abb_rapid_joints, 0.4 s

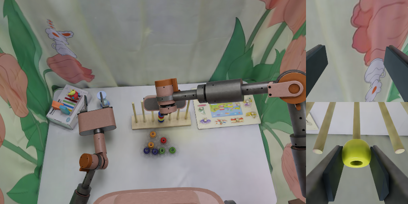R joints 29 101 -26 -83 87 63 -85, 505 -37 234, 58 2 -82, -3 100 1, 27. L joints -86 -88 -62 121 61 -45 -51, 557 253 175, 98 18 0, -18 98 0, 59. Camera -8 -2 1171, 47 0 -88, -4 -100 -2
T_ROB_R: MoveAbsJ [28.9,101.3,-26.4,-82.7,86.6,63.1,-85.3], vmax, fine, tool0;
T_ROB_R: g_MoveTo 27.3;
T_ROB_L: MoveAbsJ [-86.0,-87.7,-61.7,120.9,60.8,-45.5,-51.4], vmax, fine, tool0;
T_ROB_L: g_MoveTo 59.5;

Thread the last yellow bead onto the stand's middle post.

T_ROB_R: MoveAbsJ [24.6,102.2,-27.4,-83.0,81.6,62.8,-81.9], vmax, fine, tool0;
T_ROB_R: g_MoveTo 0.0;
T_ROB_L: MoveAbsJ [-85.9,-88.0,-61.5,120.6,61.3,-45.5,-51.5], vmax, fine, tool0;
T_ROB_L: g_MoveTo 59.8;
